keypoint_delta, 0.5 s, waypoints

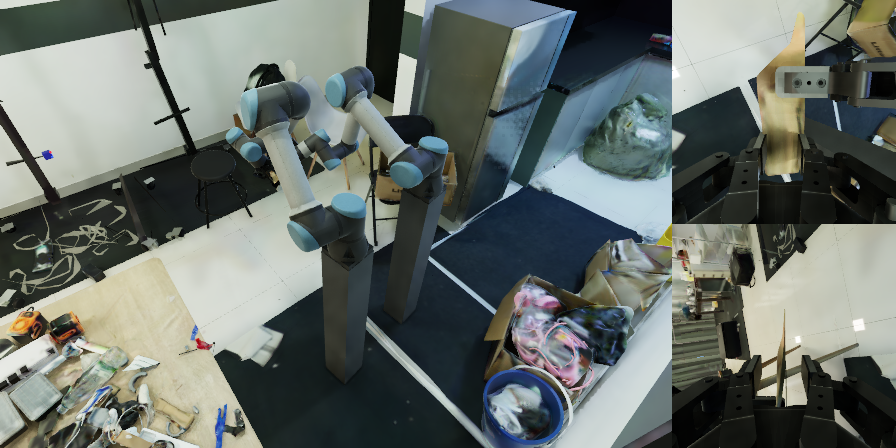R -293 1109 1515, -82 50 -27, 48 87 14, 36. L -294 1101 1454, 48 87 15, 82 -50 26, 26. Camera 1265, 0 70 72, 100 0 0

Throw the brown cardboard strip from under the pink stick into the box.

R495504497516531506481469496 L500500500478513493521487507
